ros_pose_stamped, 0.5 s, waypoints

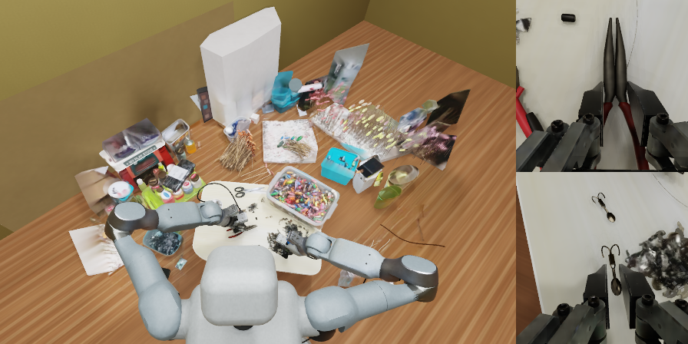R 347 -119 49, 24 54 -81, 91 -41 0, 12. L 467 15 24, 14 -47 -87, -96 -28 0, 20. Camera -122 -34 1370, 57 -1 -82, -2 -100 0
right_pose: {position: {x: 0.3472, y: -0.1186, z: 0.0488}, orientation: {x: -0.799, y: -0.514, z: -0.261, w: 0.170}}
right_gripper: {position: 0.0117}
left_pose: {position: {x: 0.4665, y: 0.0151, z: 0.0236}, orientation: {x: 0.775, y: -0.579, z: 0.204, w: 0.151}}
left_gripper: {position: 0.0202}

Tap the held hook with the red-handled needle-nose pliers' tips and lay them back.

right_pose: {position: {x: 0.3473, y: -0.1186, z: 0.0490}, orientation: {x: -0.800, y: -0.513, z: -0.261, w: 0.170}}
right_gripper: {position: 0.0000}
left_pose: {position: {x: 0.4682, y: 0.0128, z: 0.0467}, orientation: {x: 0.773, y: -0.580, z: 0.208, w: 0.153}}
left_gripper: {position: 0.0000}
